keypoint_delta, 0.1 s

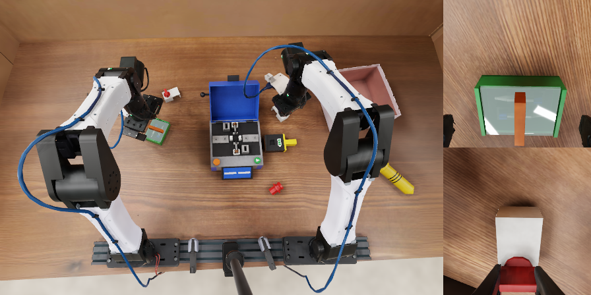R 210 745 367, 0 100 -2, 84 0 54, 25. L -227 728 309, 1 100 -2, 33 2 94, 95. Camera 787, 0 95 31, 100 0 0

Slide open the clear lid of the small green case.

R500500500510500506490500494 L499518503502500505498501497
